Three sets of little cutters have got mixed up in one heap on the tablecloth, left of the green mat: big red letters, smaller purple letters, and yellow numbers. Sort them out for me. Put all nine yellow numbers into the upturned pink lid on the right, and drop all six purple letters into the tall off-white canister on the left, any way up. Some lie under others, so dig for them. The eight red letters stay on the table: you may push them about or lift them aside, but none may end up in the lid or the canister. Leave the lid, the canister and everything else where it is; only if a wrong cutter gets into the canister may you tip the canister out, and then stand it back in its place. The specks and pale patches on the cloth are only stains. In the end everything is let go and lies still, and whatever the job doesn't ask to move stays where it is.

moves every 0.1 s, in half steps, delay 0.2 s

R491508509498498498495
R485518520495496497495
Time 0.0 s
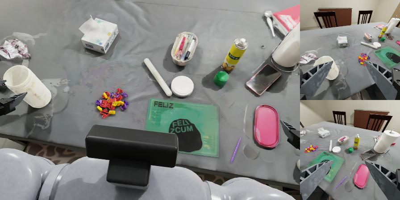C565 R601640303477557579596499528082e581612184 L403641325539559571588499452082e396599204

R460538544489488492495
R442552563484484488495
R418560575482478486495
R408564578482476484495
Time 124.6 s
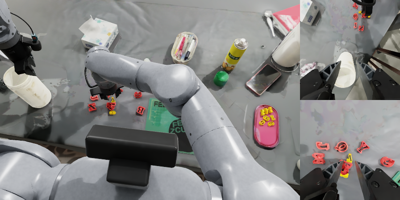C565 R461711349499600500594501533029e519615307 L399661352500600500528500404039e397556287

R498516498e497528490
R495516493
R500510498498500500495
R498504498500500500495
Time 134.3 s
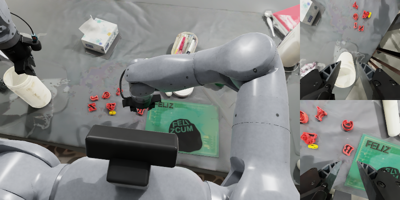C565 R487704334501600501598499518039e550597313 L399661352500600500528500404039e397556286

R373524500
R415526498e429562482
R449526493e463562481
R478520489
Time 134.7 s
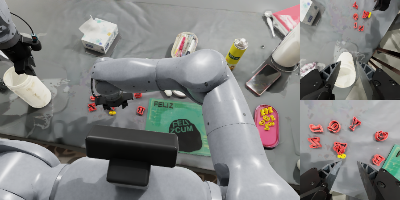C565 R464707336500600502598499520039e533609312 L399661352500600500528500404039e397556286

R491508493
hold
hold
hold
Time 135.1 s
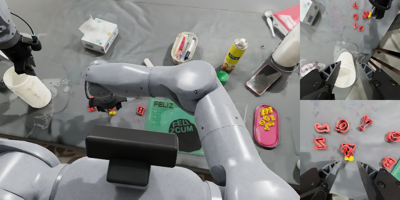C565 R462710335500600500598500519039e530615310 L399661352500600500528500404039e397556286

hold
R498506500
R498510502500498500500
R498514500
R500514500e507536491
R500514498e508542489
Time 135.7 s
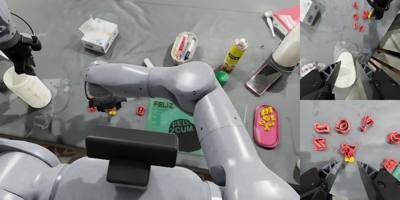C565 R461711335500600500598500520039e529616310 L399661352500600500528500404039e397556286

R499518492
R504516497
R502512500
R502508500500500500495
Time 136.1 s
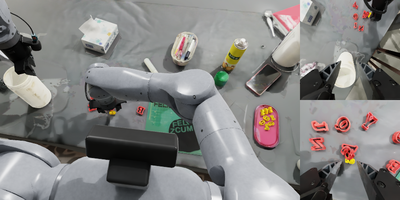C565 R461714335500600500598500521039e529621308 L399661352500600500528500404039e397556286

R500504500500500500495e503514495
R500502500500500500495e503514495
R501502496498502500495
R504502501500500500495
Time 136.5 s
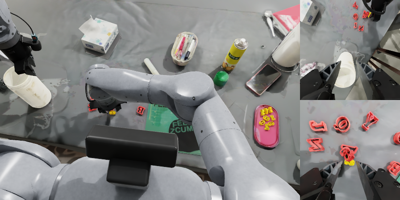C565 R460715335499600500598500521034e529623308 L399661352500600500528500404039e397556286

R502502502500500500495
R502500502500500500495
R502500502500500500495
R502500500500500500495
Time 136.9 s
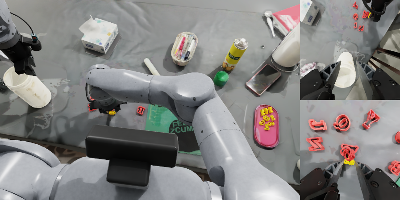C565 R461715335500600500598500521027e530623307 L399661352500600500528500404039e397556286

R500500500500500500495
R500500500500500500495
R500500500500500500508
hold
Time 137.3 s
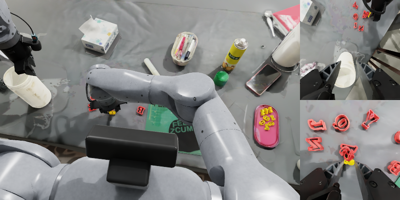C565 R461715335500600500598500521026e530623307 L399661352500600500528500404039e397556286

hold
R499492494
R499484490
R501460494
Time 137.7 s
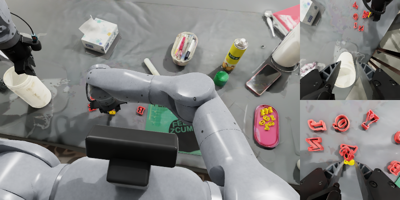C565 R461714335500600500598500521026e531622308 L399661352500600500528500404039e397556286

R506440499
R519446505502472502500
R529460508502442502500
R542468508502432498500
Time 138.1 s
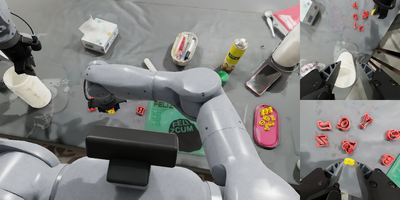C565 R462705333499600500595501530026e535619310 L399661352500600500528500404039e397556286

R546472508502432498500
R539478506500442500500
R535482505500454500500e524444511
R518488501500476500500e507450509
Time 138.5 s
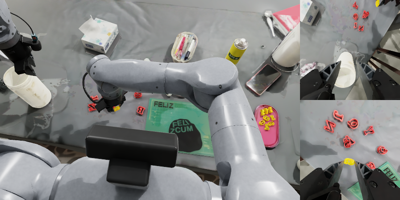C565 R470700334500600500569500572026e541612312 L399661352500600500528500404039e397556286

R516492510503494495500
R503498504
hold
hold
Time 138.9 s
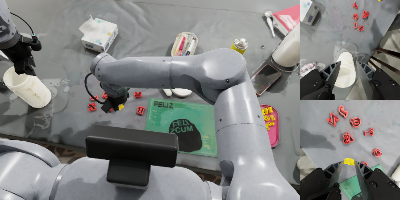C565 R472698334500600500562500579026e544607313 L399661352500600500528500404039e397556286

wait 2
R516500496500502500500
R530500496500504500500
R572502494500512500500e555458502
R602502491500518500500e578446497
R633498495502522498500
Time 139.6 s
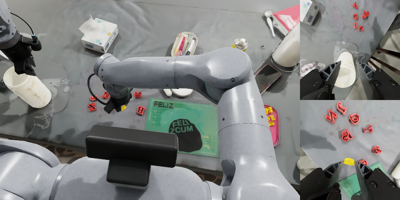C565 R478699332498600499565502576026e550604313 L399661352500600500528500404039e397556286

R638498488500524500500
R643500485500526500500
R642500488500526500500e607462454
R641500486500526500500e599460445
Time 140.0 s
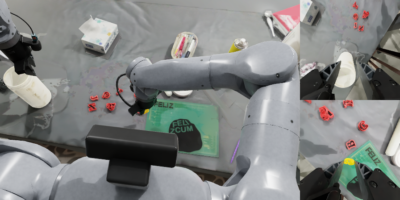C565 R504699330499600500576501565026e570597308 L399661352500600500528500404039e397556286

R642498488502526498500
R639498484500526500500
R637500484500526500500
R639500484500526500500
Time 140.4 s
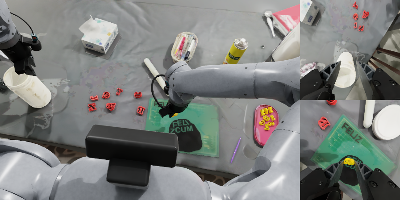C565 R532699326500600500586500552027e590592295 L399661352500600500528500404039e397556286

R637500482500526502500
R639500480500528502500e561488404
R639500480500528500500e549488406
R639496486502528498500
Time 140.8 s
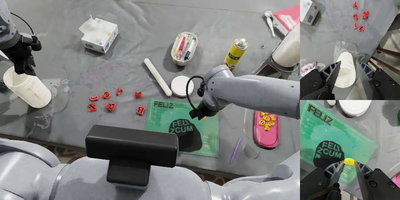C565 R560700322499600500593501537026e605591277 L399661352500600500528500404039e397556286

R635498486502528500500
R637502482500528502500
R637504482500528502500
R637516482502528500500e509506452
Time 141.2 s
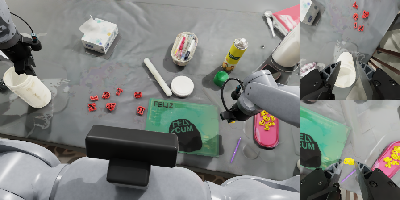C565 R587700319500600500598500521026e612591260 L399661352500600500528500404039e397556286

R633526483502528500500e504502475
R623532486500524498500
R609540486500522498500
R575536485498514498500
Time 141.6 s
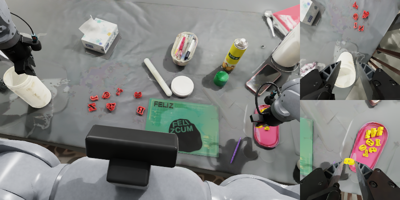C565 R614704317499600501600501502027e614593253 L399661352500600500528500404039e397556286

R549526487498508498500
R521512495
R507506495
hold
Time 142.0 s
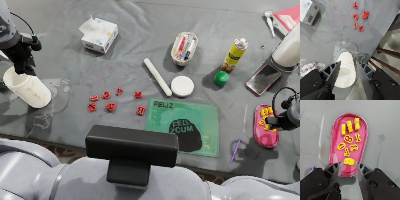C565 R625709314500600500600500494026e614594256 L399661352500600500528500404039e397556286

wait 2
R500508500
R500514500
R500518498
R500518498
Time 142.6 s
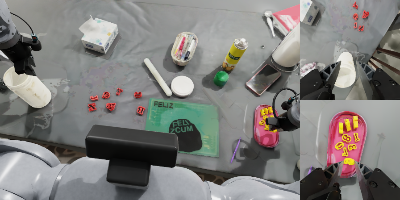C565 R625711314500600501600500495026e614594257 L399661352500600500528500404039e397556286

R500510498500500500514
R500502498500500500508
Re497490510
R500498500e496488513
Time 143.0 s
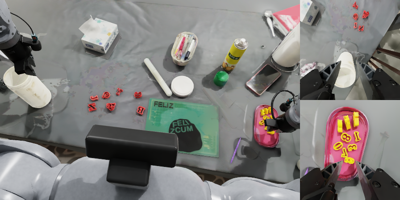C565 R625713314500600500600500495036e613594259 L399661352500600500528500404039e397556286

R499482504
R497470505
R500442502502500500515
R502416500500502500515
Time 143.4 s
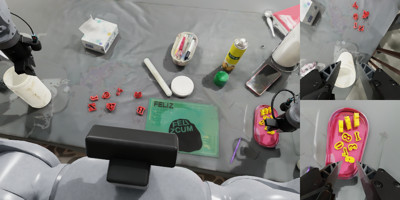C565 R625710314500600500600500495035e613592257 L399661352500600500528500404039e397556286

R499404508505504503508
R497402510507502503500
R496428513507502503500
R504440514e491442505
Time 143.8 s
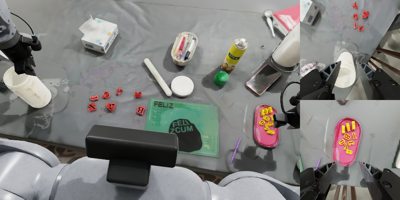C565 R624694312499600498600501495049e614589248 L399661352500600500528500404039e397556286

R505468509e493464507
R506488501
hold
hold
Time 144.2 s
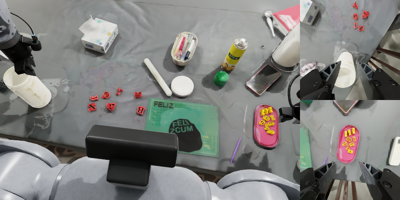C565 R625687315499600501600501495049e613583247 L399661352500600500528500404039e397556286

hold
hold
hold
hold
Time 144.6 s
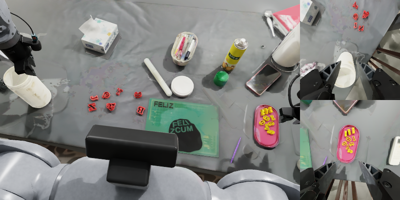C565 R625687314500600501600501494049e613583247 L399661352500600500528500404039e397556286

hold
hold
hold
hold
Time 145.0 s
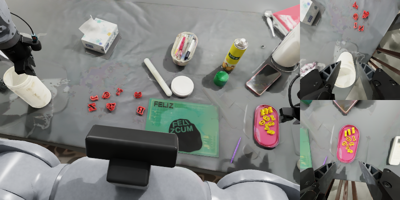C565 R625687314499600501600501494049e613582247 L399661352500600500528500404039e397556286

hold
hold
hold
hold
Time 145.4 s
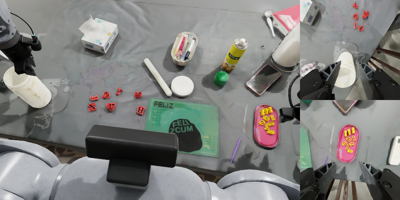C565 R625687314499600501600501494049e613582247 L399661352500600500528500404039e397556286

done
